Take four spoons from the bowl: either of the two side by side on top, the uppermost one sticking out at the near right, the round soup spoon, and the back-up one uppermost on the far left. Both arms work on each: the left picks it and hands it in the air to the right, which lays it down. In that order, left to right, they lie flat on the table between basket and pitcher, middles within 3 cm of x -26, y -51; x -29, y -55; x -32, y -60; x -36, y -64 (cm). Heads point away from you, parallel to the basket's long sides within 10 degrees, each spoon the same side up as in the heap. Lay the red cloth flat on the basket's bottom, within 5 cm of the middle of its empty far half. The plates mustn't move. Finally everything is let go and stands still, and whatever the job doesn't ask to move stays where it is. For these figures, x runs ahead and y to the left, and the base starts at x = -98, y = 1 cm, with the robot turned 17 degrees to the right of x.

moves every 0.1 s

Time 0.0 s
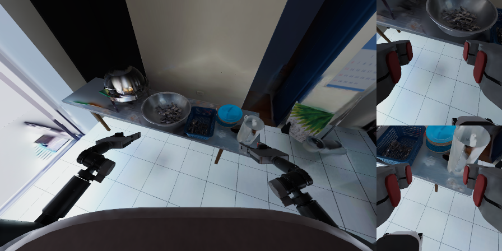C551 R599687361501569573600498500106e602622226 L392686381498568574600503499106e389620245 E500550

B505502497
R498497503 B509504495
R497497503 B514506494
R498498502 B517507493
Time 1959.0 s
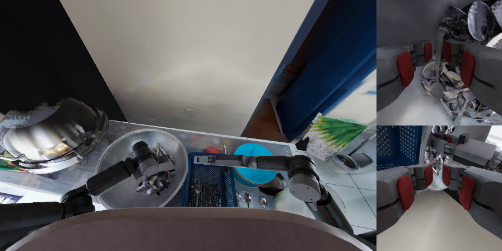C550 R508657321427562530432429480029e606621241 L465712319516599506403516484029e410612266 E500550

R500500500500500500506
hold
hold
R500500500500500500506
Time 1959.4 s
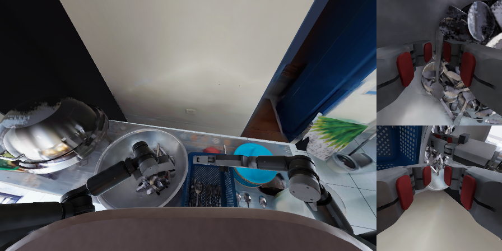C550 R508657321427562530432429480032e606621241 L465712319516599506403516484029e410612266 E500550

hold
hold
hold
hold
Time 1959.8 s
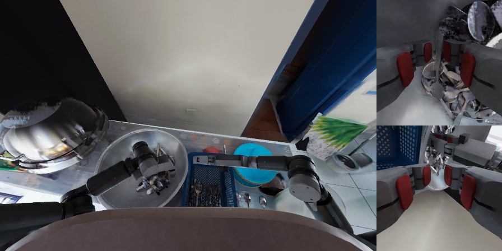C550 R508657321427562530432429480033e606621241 L465712319516599506403516484029e410612266 E500550

hold
hold
R500500500500500500505
hold
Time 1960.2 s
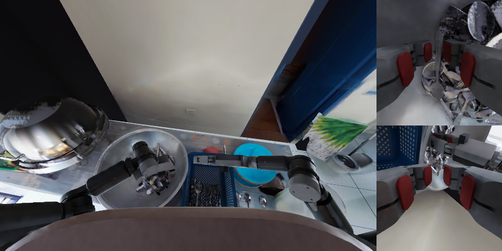C550 R508657321427562530432429480027e606621241 L465712319516599506403516484029e410612266 E500550

hold
R500500500500500500506 L500501501500501499500
hold
L500501500
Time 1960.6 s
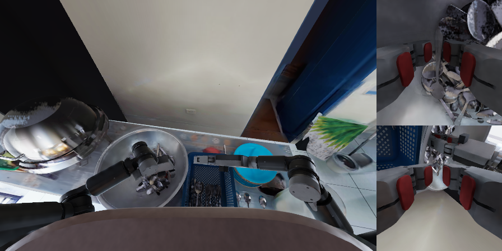C550 R508657321427562530432429480028e606621241 L465712319516599506403517485029e410612266 E500550

L501501500
L500502500
L500500500
L500500500
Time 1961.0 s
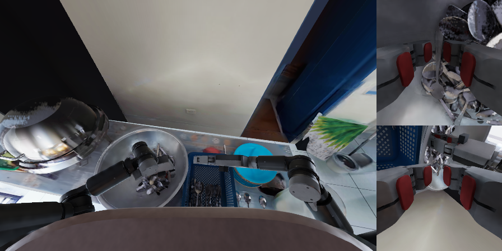C550 R508657321427562530432429480030e606621241 L465712319516598506403517485029e410612266 E500550

R500500500500500500505
hold
hold
R500500500500500500505
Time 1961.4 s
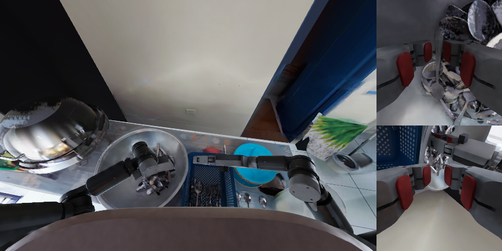C550 R508657321427562530432429480031e606621241 L465712319516598506403517485029e410612266 E500550

hold
hold
R500500500500500500506
hold
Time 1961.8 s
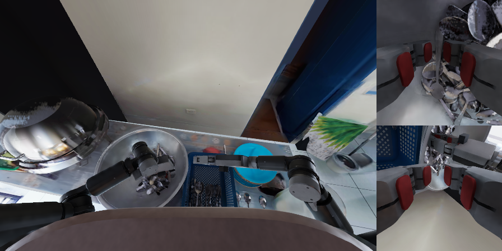C550 R508657321427562530432429480028e606621241 L465712319516598506403517485029e410612266 E500550

hold
R500500500500500500505
hold
hold
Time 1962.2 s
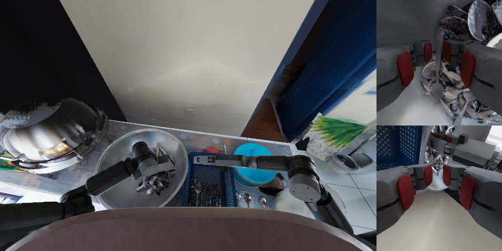C550 R508657321427562530432429480027e606621241 L465712319516598506403517485029e410612266 E500550

hold
hold
hold
hold
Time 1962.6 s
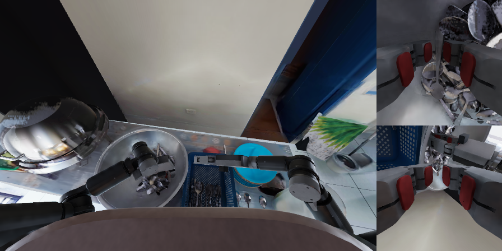C550 R508657321427562530432429480029e606621241 L465712319516598506403517485029e410612266 E500550

R500500500500500500507
hold
hold
R500501500500500500505
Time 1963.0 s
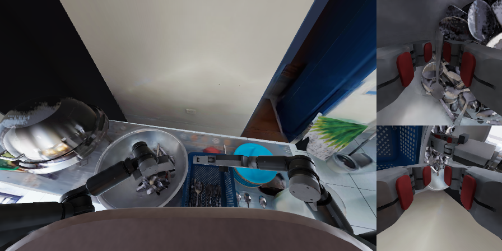C550 R508657321427562530432429480032e606621241 L465712319516598506403517485029e410612266 E500550

hold
hold
hold
R500500500500500500506
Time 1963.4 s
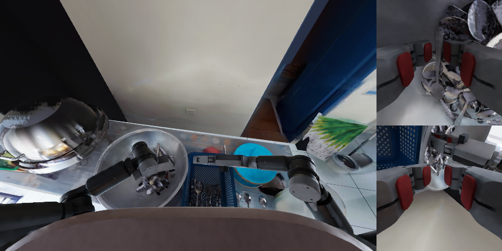C550 R508657321427562530432429480033e606621241 L465712319516598506403517485029e410612266 E500550

hold
hold
R500500500500500500507
hold
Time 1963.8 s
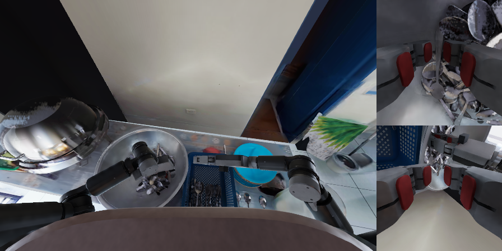C550 R508657321427562530432429480028e606621241 L465712319516598506403517485029e410612266 E500550

hold
R500500500500500500506
hold
hold
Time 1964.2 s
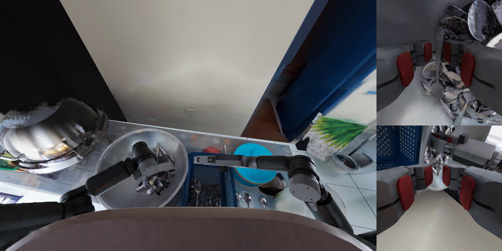C550 R508657321427562530432429480025e606621241 L465712319516598506403517485029e410612266 E500550

R500500500500500500505
hold
hold
hold
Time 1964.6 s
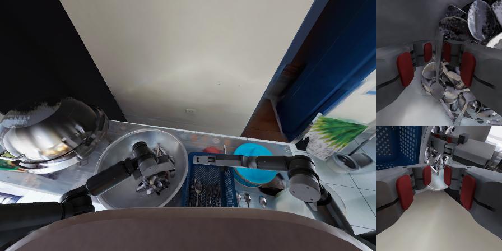C550 R508657321427562530432429480032e606621241 L465712319516598506403517485029e410612266 E500550

hold
hold
hold
hold
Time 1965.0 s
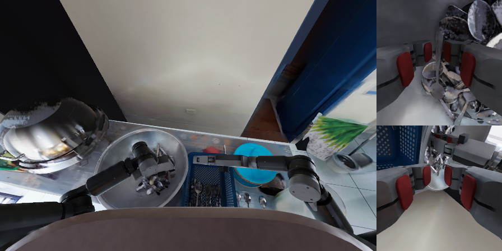C550 R508657321427562530432429480032e606621241 L465712319516598506403517485029e410612266 E500550

hold
hold
R500500500500500500506 L501500500
hold
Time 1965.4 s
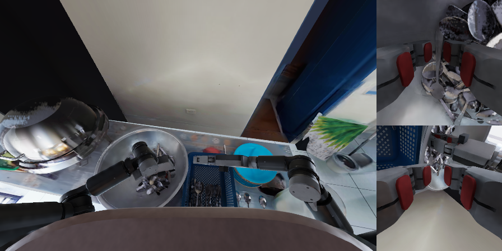C550 R508657321427562530432429480028e606621241 L465712319516598506403517485029e410612266 E500550

L502500500
R500500500500500500505 L502500500
L502500500
L502500500
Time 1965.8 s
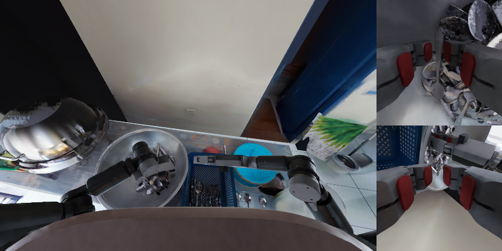C550 R508657321427562530432429480028e606621241 L465712319516599506403517485029e410612266 E500550

L502500500
R500500500500500500505 L502500501
hold
L501501500
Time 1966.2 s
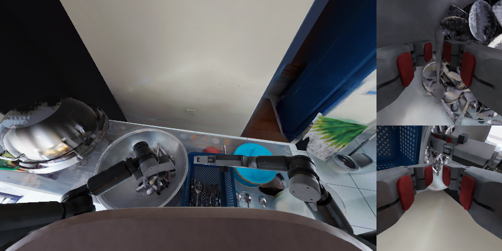C550 R508657321427562530432429480025e606621241 L465712319516599506403517485029e411612266 E500550

R500500500500500500506 L500500500
L500500500
hold
R500500500500500500505 L500500500
